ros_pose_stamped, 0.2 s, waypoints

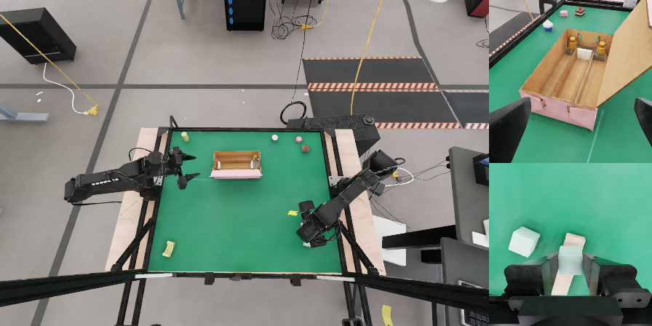R -164 -278 38, -2 1 -100, 98 19 -2, 29. L 79 225 154, 29 -86 -42, -95 -32 0, 79. Camera -302 -5 1027, 41 1 -91, 1 -100 -1
right_pose: {position: {x: -0.1639, y: -0.2783, z: 0.0382}, orientation: {x: -0.635, y: -0.773, z: 0.002, w: 0.013}}
right_gripper: {position: 0.0285}
left_pose: {position: {x: 0.0789, y: 0.2248, z: 0.1538}, orientation: {x: 0.683, y: -0.491, z: 0.440, w: 0.314}}
left_gripper: {position: 0.0786}

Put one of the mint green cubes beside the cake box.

right_pose: {position: {x: -0.1639, y: -0.2782, z: 0.0847}, orientation: {x: -0.633, y: -0.771, z: -0.008, w: 0.076}}
right_gripper: {position: 0.0176}
left_pose: {position: {x: 0.0787, y: 0.2247, z: 0.1538}, orientation: {x: 0.683, y: -0.492, z: 0.439, w: 0.314}}
left_gripper: {position: 0.0788}
